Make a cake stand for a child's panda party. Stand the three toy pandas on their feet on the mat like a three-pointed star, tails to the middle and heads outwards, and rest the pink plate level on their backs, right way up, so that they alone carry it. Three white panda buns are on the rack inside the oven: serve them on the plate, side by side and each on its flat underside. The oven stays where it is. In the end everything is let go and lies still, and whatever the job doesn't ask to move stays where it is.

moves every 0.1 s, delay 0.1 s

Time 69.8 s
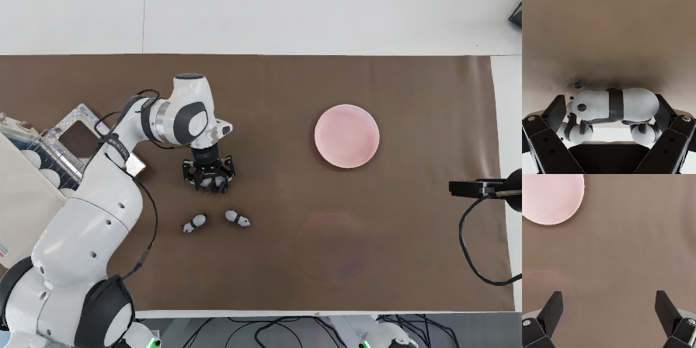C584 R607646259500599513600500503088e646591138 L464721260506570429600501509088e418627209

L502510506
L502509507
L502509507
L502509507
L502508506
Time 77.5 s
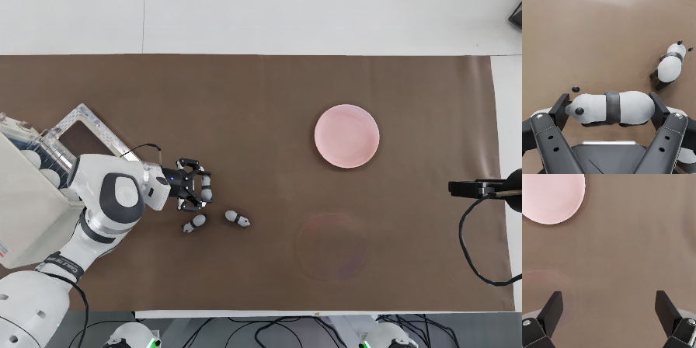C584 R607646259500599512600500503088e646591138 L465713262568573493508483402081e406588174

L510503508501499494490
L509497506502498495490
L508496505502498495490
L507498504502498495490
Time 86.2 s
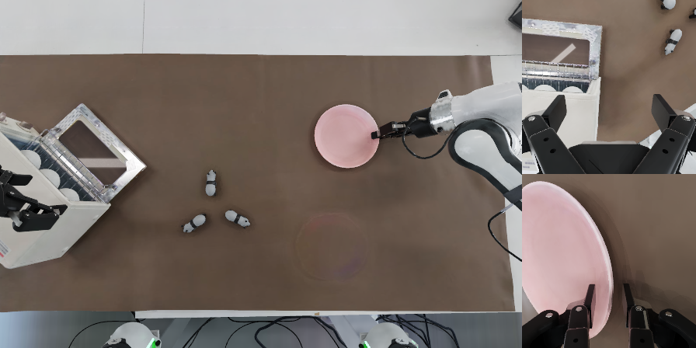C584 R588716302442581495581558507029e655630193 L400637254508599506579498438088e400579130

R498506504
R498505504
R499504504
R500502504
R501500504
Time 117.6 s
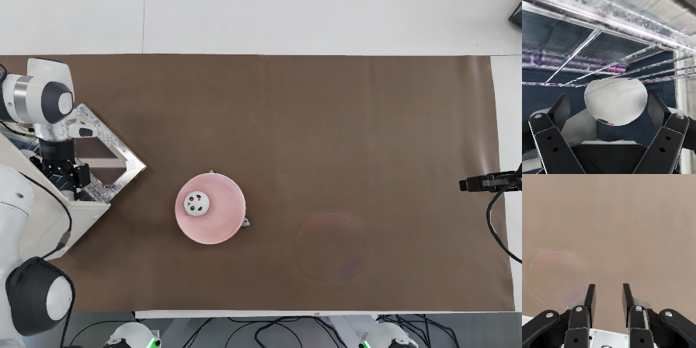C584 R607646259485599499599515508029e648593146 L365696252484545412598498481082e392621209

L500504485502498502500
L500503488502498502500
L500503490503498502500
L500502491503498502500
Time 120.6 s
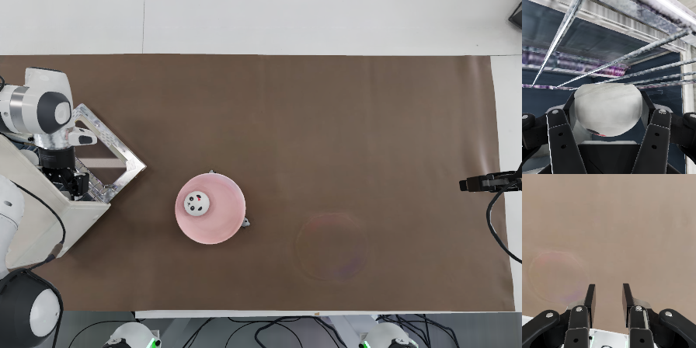C584 R607646259485599499599515508029e648593146 L365697248485547413599500483060e392616205

L499499499500500500460
L499499499500500500460
L500499499500500500460
hold
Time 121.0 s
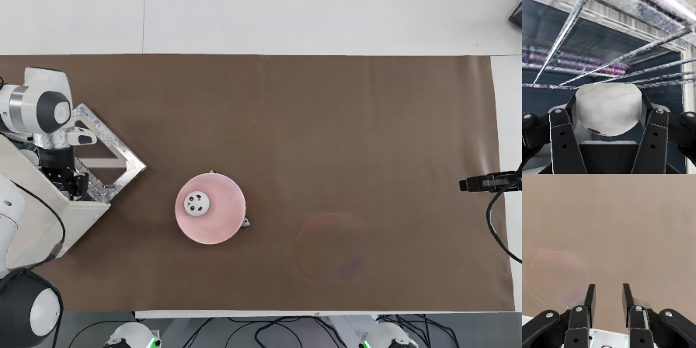C584 R607646259485599498599515508029e648593146 L365697248485547413599500484060e392616206

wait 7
L501497501
L502494502
L510489515
L518485528
L529483545500507500490
L537486558500513499490
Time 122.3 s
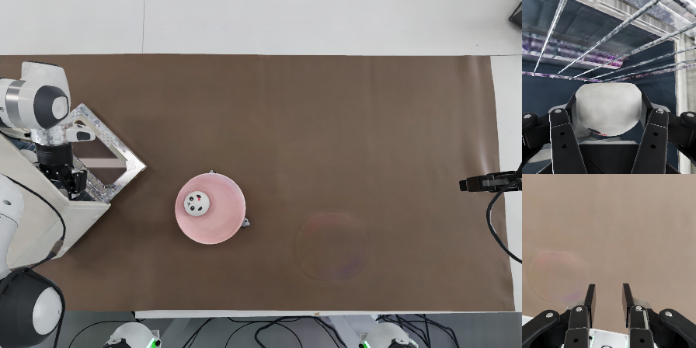C584 R607646259485599498599515508029e648593146 L368691252485547413599501483060e394619207

L539491557500526499490
L535495551499536500490
L544497537500542501490
L554494525500544500490
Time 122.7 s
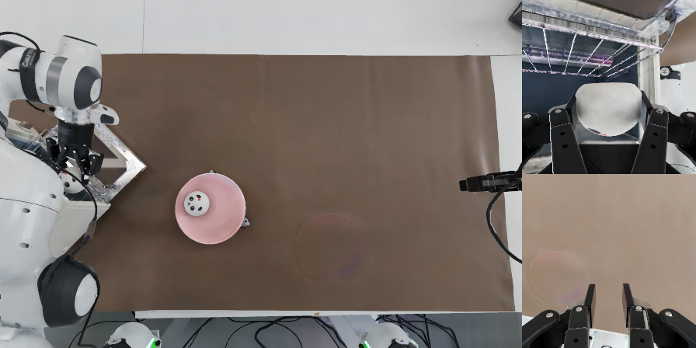C584 R607646259485599498599515508029e648593146 L380688267461547421590499456060e404626211

L566493510501541499490
L573492495501537499490
L576492485501534499490
L575493481501533499490
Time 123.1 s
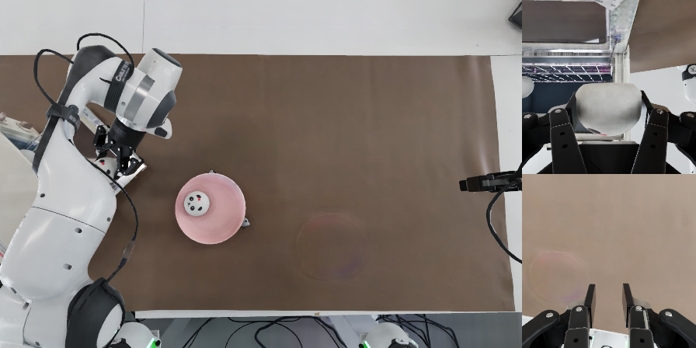C584 R607646259485599498599515508029e648593146 L404687270436549441567499426060e418621205

L574495481502532499490
L575497481502532499490
L575498483502531499490
L577499484502531499490
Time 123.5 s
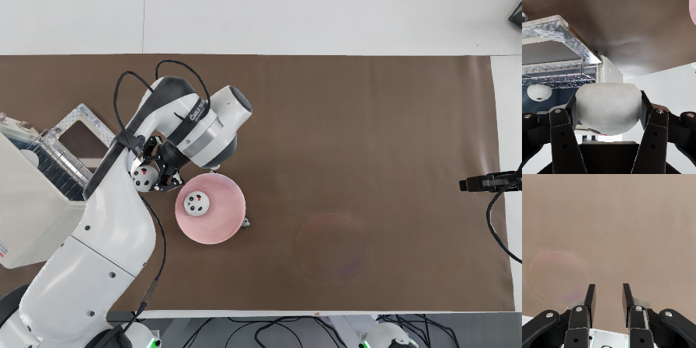C584 R607646259485599498599515508029e648593146 L430685264422551463542499409060e428613196

L578499486501531498490
L579499488501532498490
L579499489501532498490
L580499490501532498490
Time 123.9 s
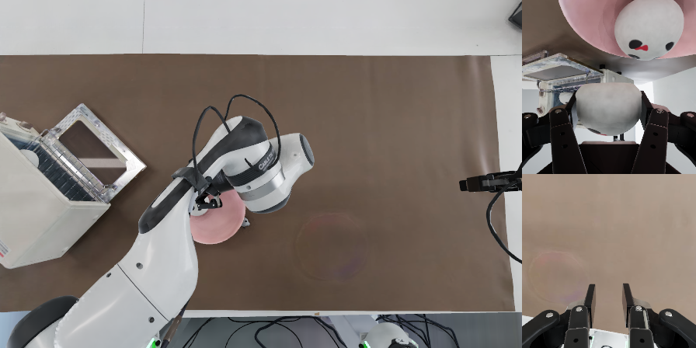C584 R607646259485599498599515508029e648593146 L456685259416553487514499401060e436611189

L561511493501525499490
L543523496500519499490
L520535501500511500490
L504542505499507500490
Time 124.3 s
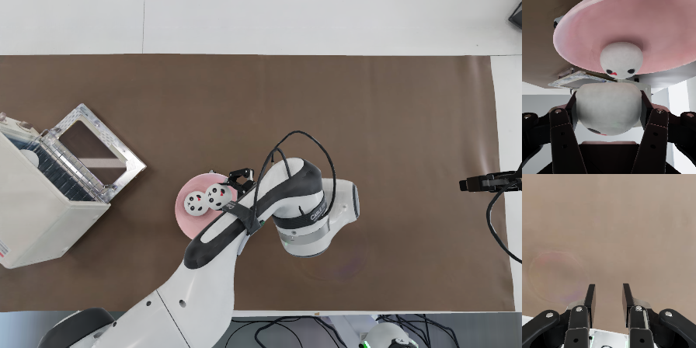C584 R607646259485599498599515508029e648593146 L473688254416555505494500400060e442612185

L497536506500504500490
L496527505501503500490
L497517503
L498512502503502500490
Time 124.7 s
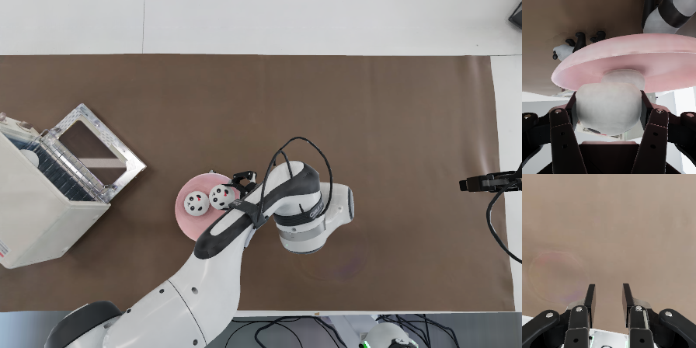C584 R607646259485599498599515508029e648593146 L472697255416554505492497400060e443614186

L499511501503502500490
L499512501503502499490
L498513501503502499490
L498513501503502499490
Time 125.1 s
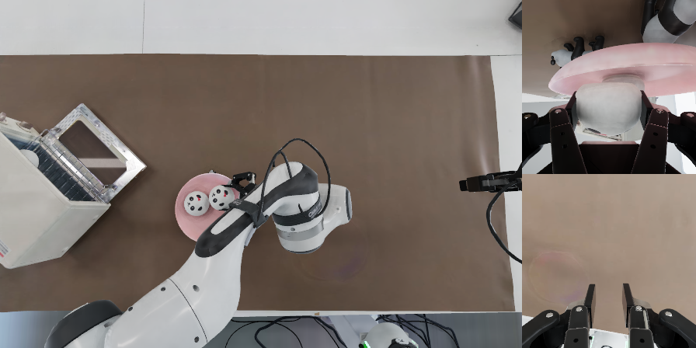C584 R607646259485599498599515508029e648593146 L472699255416554505492497400060e443614186

L498512501503502499490
L498511501503502499490
L499509501503502500490
L499507501
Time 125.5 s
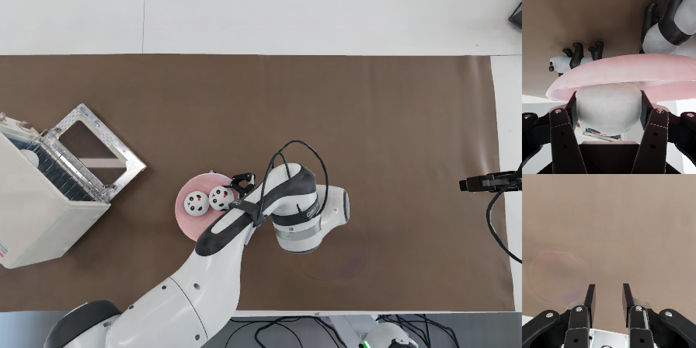C584 R607646259485599498598515508029e648593146 L471701254416554505492497400060e443614186

L499506502502502499490
L500505502502502499490
L500505503503502499490
L500505502503502499490
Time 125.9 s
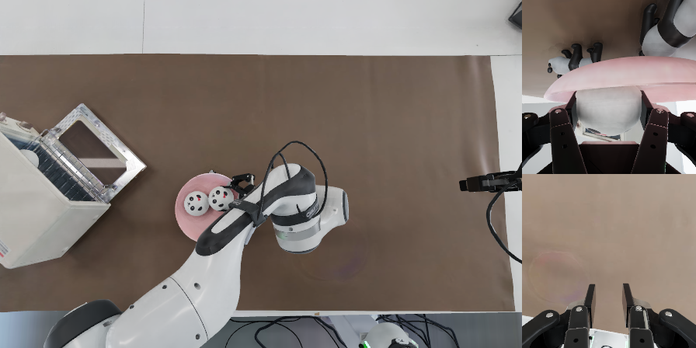C584 R607646259485599498599515508029e648593146 L471701254416554506492497400060e443614187

L499504502
hold
hold
L500497499
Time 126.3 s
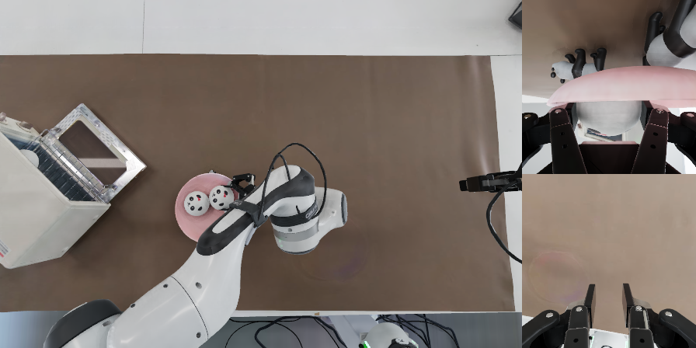C584 R607646259485599498598515508029e648593146 L471703255416554508490499400060e443614187

L500496499
L500497499
hold
hold
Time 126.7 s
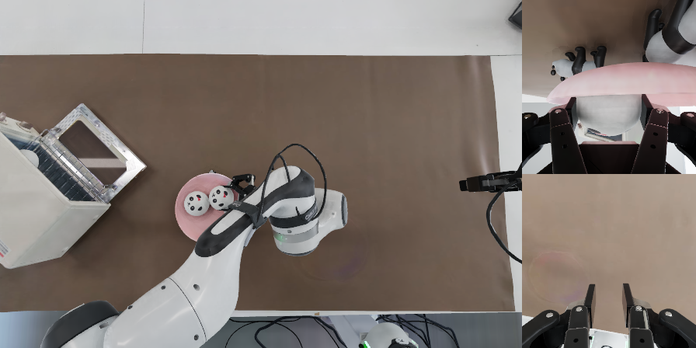C584 R607646259485599498598515508029e648593146 L471702255417555508490500401060e442613186

hold
hold
hold
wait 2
L501500501499499500516
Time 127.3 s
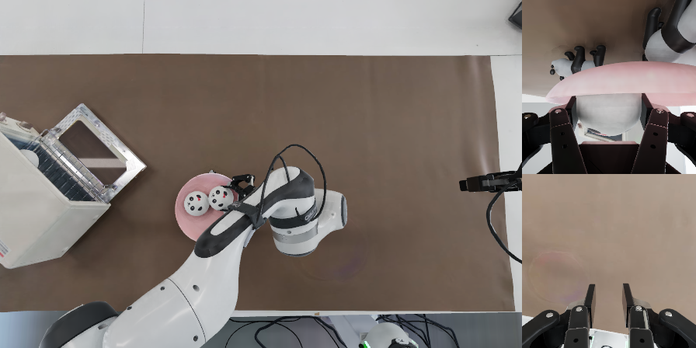C584 R607646259485599498598515508029e648593146 L471702254417554508490500401060e442613186

L501500501499499500516
L501500501499499500516
L501500500499500500510
hold
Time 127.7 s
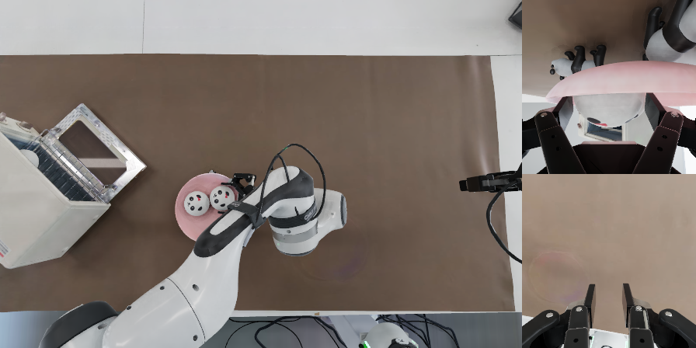C584 R607646259485599498598515508029e648593146 L471702255417554508490500400076e442613186

hold
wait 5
L506498500
L510495499
L522485498
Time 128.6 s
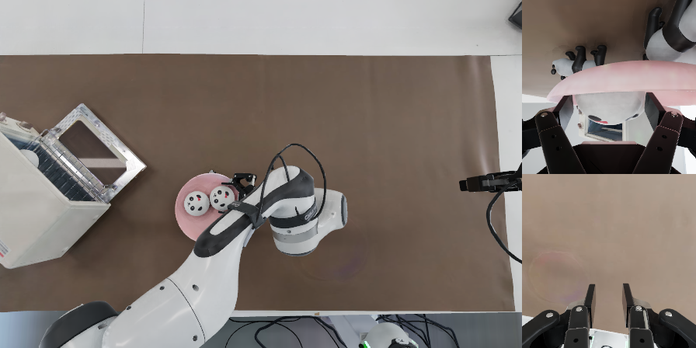C584 R607646259485599498598515508029e648593146 L472702255417555508490500401076e443614186

L533477496
L532455496
L527438498500499501500
L493443508500495499506
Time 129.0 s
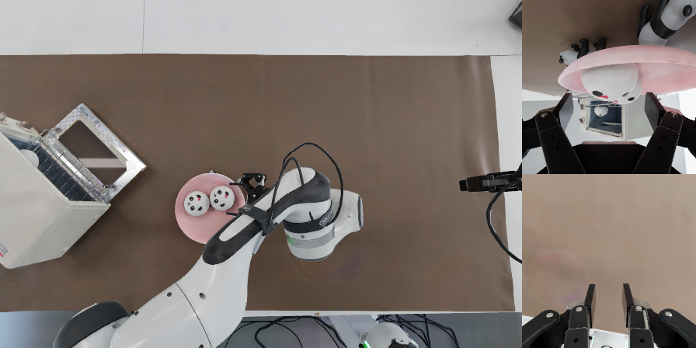C584 R607646259485599498598515508029e648593146 L480691253417554508490499401076e445615185

L461455519500493497506
L431474528500491496505
L412485530499489496500
L405493526499489495500
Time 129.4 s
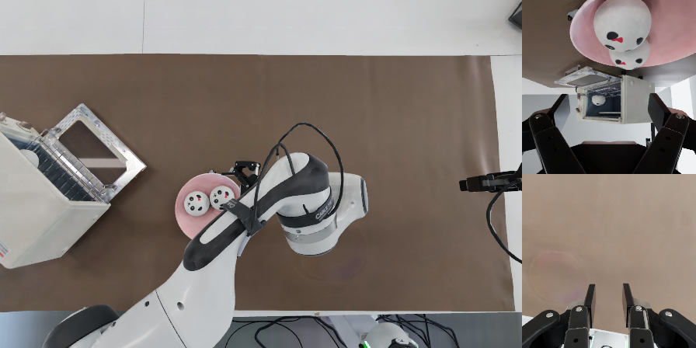C584 R607646259485599498598515508029e648593146 L468679262418557502498500400082e440611186

L405496522499490495500
L407496518500491495500
L410495515500491495500
L412494514501491495500
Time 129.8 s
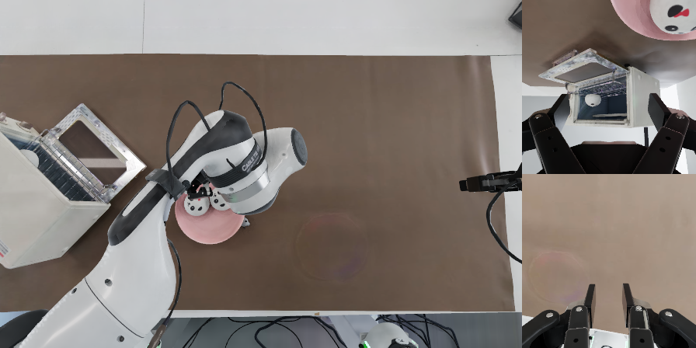C584 R607646259485599498598515508029e648593146 L440678272421560492510499401082e427604188

L413495515501491494500
L413495516501491494500
L414496517501491494500
L415496517501491494500
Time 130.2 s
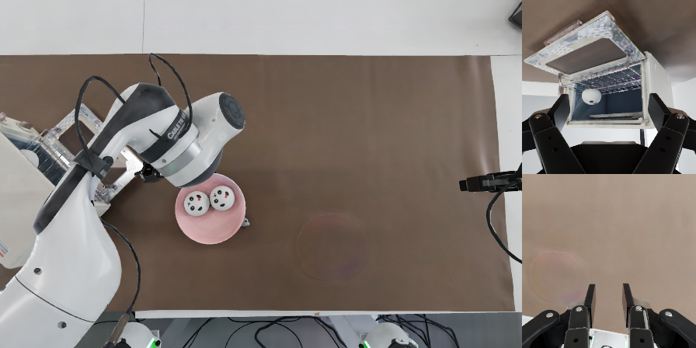C584 R607646259485599498598515508029e648593146 L413676280424563484520500402082e417600188

L417497518501490493500
L418497518501490493500
L419496521502490493500
L421497523502490494500
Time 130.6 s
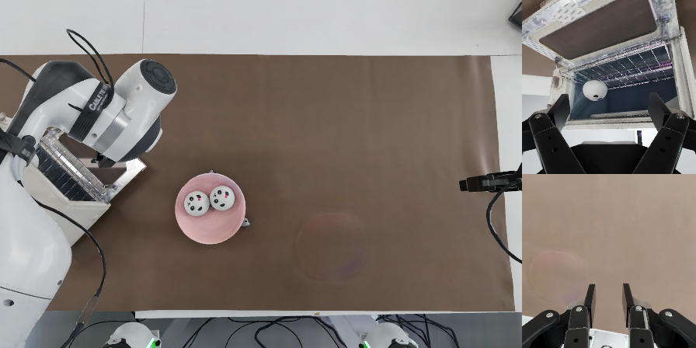C584 R607646259485599498598515508029e648593146 L387674287429567477530500405082e408600190

L422500525502490495500
L431512519500492500500
L440524513498494504500
L456531505496497508500
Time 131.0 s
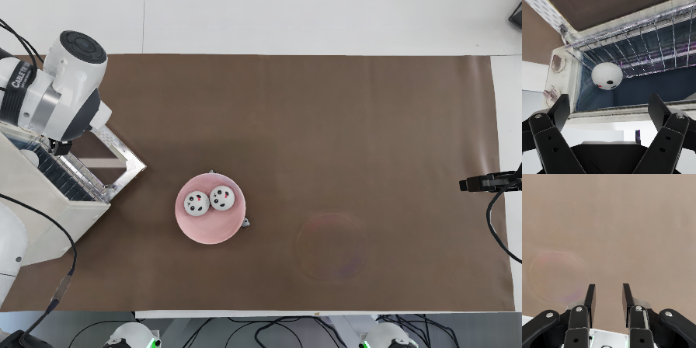C584 R607646259485599498598515508029e648593146 L363674291433568471539500408082e402602194

L467531500495500511500
L478522500496501510500
L485514500499501509500
L490505500501500506500
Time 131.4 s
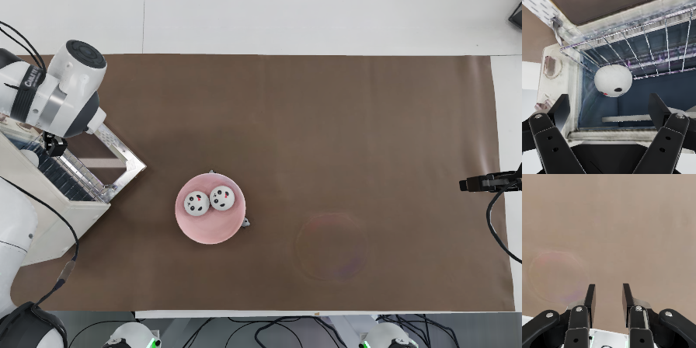C584 R607646259485599498598515508029e648593146 L356684290428561466540496408082e401607199

L493498500502500505500
L494496500502500504500
L495495500502500504500
L495496500502500504500
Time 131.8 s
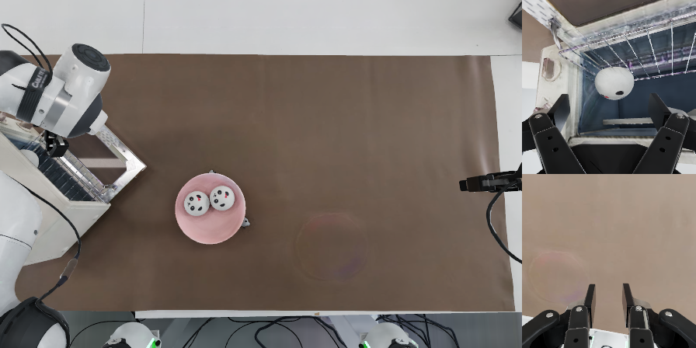C584 R607646259485599498598515508029e648593146 L355685290428560466540496408082e401608200

L496496501502500504500
L497497500502500503500
L498499500
hold
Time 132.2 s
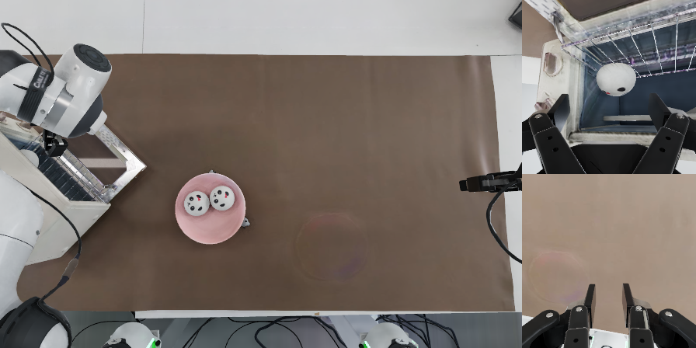C584 R607646259485599498598515508029e648593146 L354683291426559467540499408082e401608200

L499501498
L499501498
L500500498
hold
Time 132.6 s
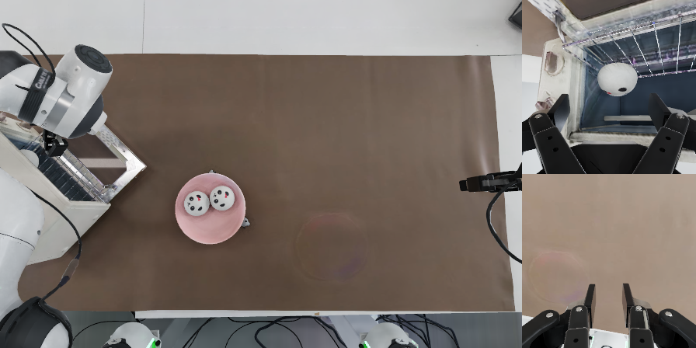C584 R607646259485599498598515508029e648593146 L354684291426558467540499408082e402608200

L500499498
L500498499
L500498499
hold
hold
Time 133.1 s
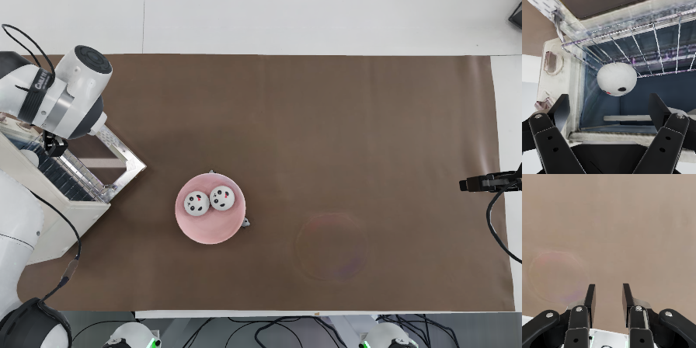C584 R607646259485599498598515508029e648593146 L354683291426558467540499408082e402608199

hold
hold
hold
L497504496500503501500
L494506493499505503500
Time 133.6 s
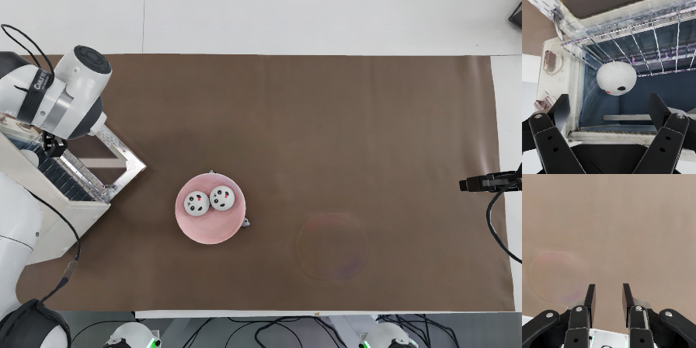C584 R607646259485599498598515508029e648593146 L354684291426558468540499408082e401607198

L486512482498512507500
L480516471496517510500
L477519465496519512500
L476519460497518511500
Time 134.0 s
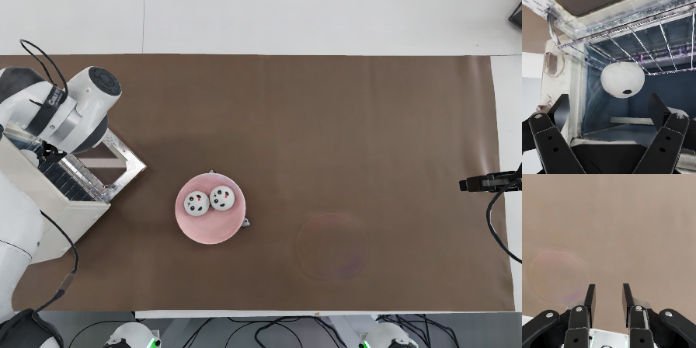C584 R607646259485599498598515508029e648593146 L348688287416550478526500403082e401602194

L479514468498513508500
L483508477499508504500
L486503488500503502500
L486500496
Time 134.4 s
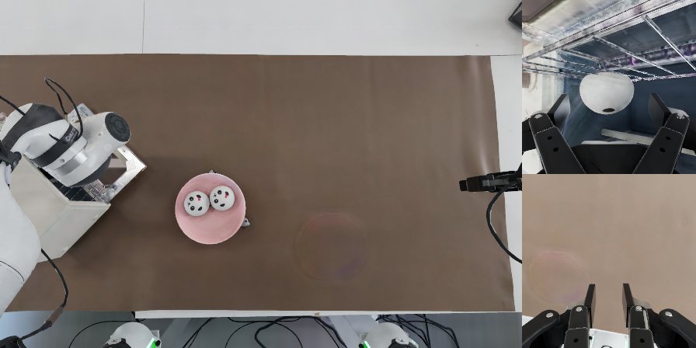C584 R607646259485599498598515508029e648593146 L343694278411544486515498401082e400597188

L484501500
L482503501
L481505501
L480506501
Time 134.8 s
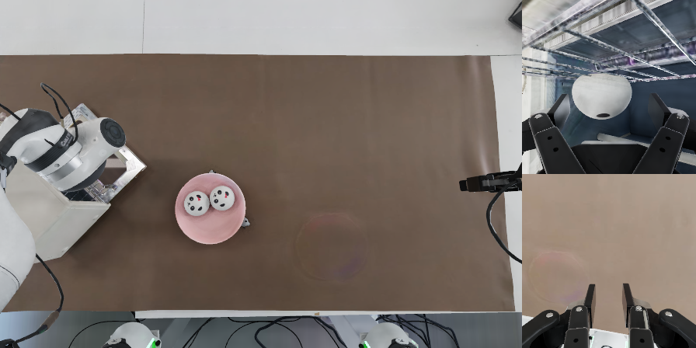C584 R607646259485599498598515508029e648593146 L339695277411544486514498401082e399596188

L482506502
L484505502
L488503503
L491502504
